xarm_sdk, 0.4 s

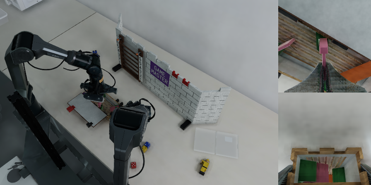R 261 2 31, -3 68 -73, -100 -5 0, 84. L 254 111 63, 1 -1 -100, -55 84 -1, 3. Camera -108 -512 1010, 43 43 -79, 70 -71 -1
right.set_servo_cartesian([261.1, 2.5, 31.1, 179.7, 43.1, -87.5])
right.set_gripper_position(719)
left.set_servo_cartesian([253.7, 111.0, 62.7, -179.5, 0.1, -146.7])
left.set_gripper_position(28)

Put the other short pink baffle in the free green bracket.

right.set_servo_cartesian([261.1, 2.7, 31.1, 179.7, 43.1, -87.6])
right.set_gripper_position(369)
left.set_servo_cartesian([256.9, 110.1, 63.6, -179.3, 0.3, -146.3])
left.set_gripper_position(0)
